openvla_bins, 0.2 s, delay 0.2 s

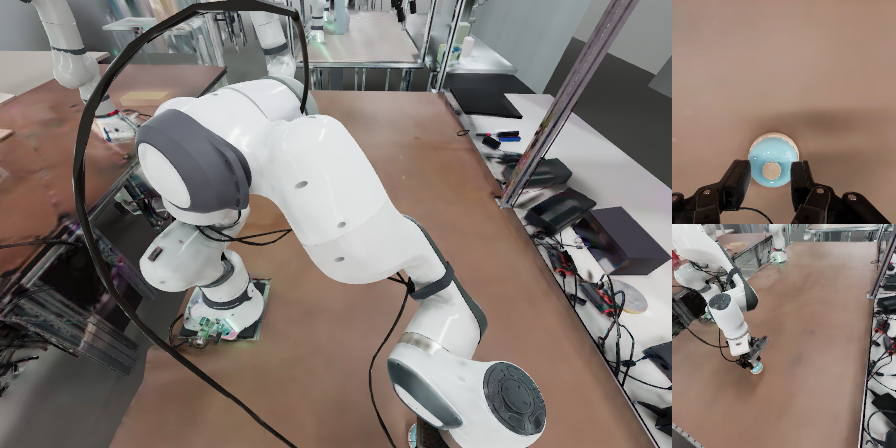R 202 440 566, 2 69 72, -10 72 -69, 36. Camera 776, 0 -69 -72

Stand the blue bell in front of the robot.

128 131 131 128 128 128 146
